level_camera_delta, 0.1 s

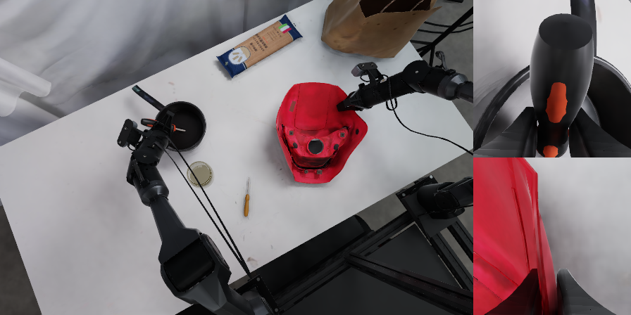R 321 825 320, -53 85 -1, 79 49 35, 8. L -210 801 246, 1 75 66, 50 -57 65, 19. Camera 896, 0 98 19, 100 0 0

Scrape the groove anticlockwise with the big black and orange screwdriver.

R500500500500500500492 L504498502500501500481
